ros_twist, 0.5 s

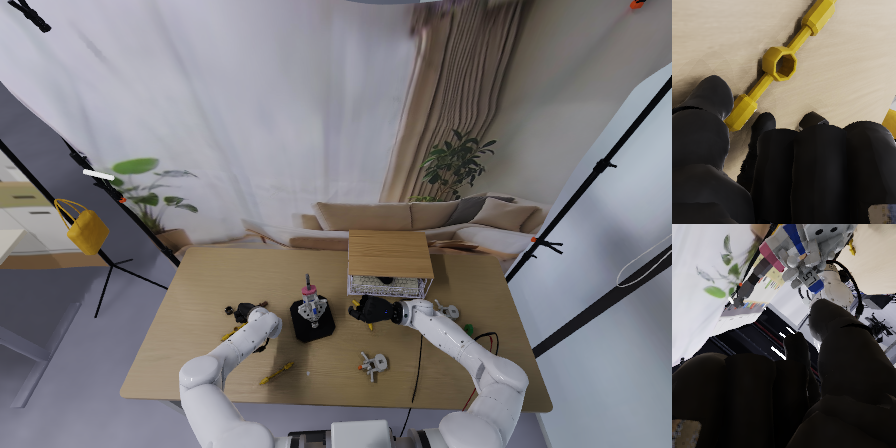R 446 -39 255, 7 79 -60, -9 -60 -80, 17, tips 5 -132 204, 13 -151 195, -20 -127 106, -7 -125 94, 13 -116 90. L 525 400 19, -16 21 -96, 80 60 0, 31, tips -19 132 207, -1 169 202, -19 130 105, -5 128 94, 12 123 87. Camera -52 61 1270, 67 -4 -74, -5 -100 1

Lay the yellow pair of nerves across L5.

right_twist: {linear: {x: 0.000, y: 0.000, z: 0.000}, angular: {x: 0.00, y: 0.00, z: 0.00}}
right_gripper: {position: 0.019}
right_thumb: {thumb_x: 0.000, thumb_y: 0.000, thumb_z: 0.000}
right_index: {index_x: 0.000, index_y: 0.000, index_z: 0.000}
right_middle: {middle_x: 0.000, middle_y: 0.000, middle_z: 0.000}
right_ring: {ring_x: 0.000, ring_y: 0.000, ring_z: 0.000}
right_little: {little_x: 0.000, little_y: 0.000, little_z: 0.000}
left_twist: {linear: {x: 0.011, y: -0.009, z: -0.016}, angular: {x: 0.00, y: 0.00, z: 0.00}}
left_gripper: {position: 0.012}
left_thumb: {thumb_x: 0.018, thumb_y: 0.019, thumb_z: -0.008}
left_index: {index_x: 0.011, index_y: -0.024, index_z: -0.013}
left_middle: {middle_x: 0.000, middle_y: 0.000, middle_z: 0.000}
left_ring: {ring_x: 0.000, ring_y: 0.000, ring_z: 0.000}
left_little: {little_x: 0.000, little_y: 0.000, little_z: 0.000}
